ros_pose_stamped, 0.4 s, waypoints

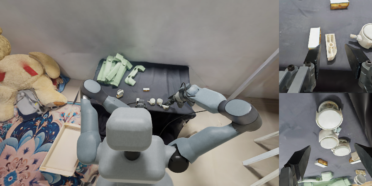R 472 -226 91, 29 41 -86, -81 58 1, 71. L 455 -28 70, 80 -3 -60, -4 -100 1, 38. Camera -165 -42 1115, 57 3 -82, 4 -100 0
right_pose: {position: {x: 0.4724, y: -0.2265, z: 0.0906}, orientation: {x: -0.440, y: 0.859, z: 0.123, w: 0.232}}
right_gripper: {position: 0.0710}
left_pose: {position: {x: 0.4546, y: -0.0285, z: 0.0696}, orientation: {x: 0.894, y: -0.015, z: 0.447, w: 0.011}}
left_gripper: {position: 0.0377}

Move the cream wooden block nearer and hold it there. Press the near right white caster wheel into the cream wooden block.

right_pose: {position: {x: 0.4721, y: -0.2256, z: 0.0858}, orientation: {x: -0.445, y: 0.857, z: 0.121, w: 0.229}}
right_gripper: {position: 0.0717}
left_pose: {position: {x: 0.4594, y: -0.0305, z: 0.0629}, orientation: {x: 0.894, y: 0.001, z: 0.447, w: 0.003}}
left_gripper: {position: 0.0385}
